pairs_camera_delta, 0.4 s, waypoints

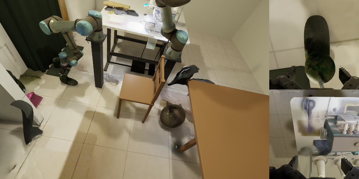R 554 -860 1286, -11 18 98, -97 -22 -7, 88. L -870 -208 1746, -29 55 78, -29 73 -63, 87. Camera 1536, 16 -61 -78

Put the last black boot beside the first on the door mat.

R: grip=+1 | L: position x=-26 y=+54 z=+62 rotation rx=-0.7 ry=+2.6 rz=+3.0 grip=+1
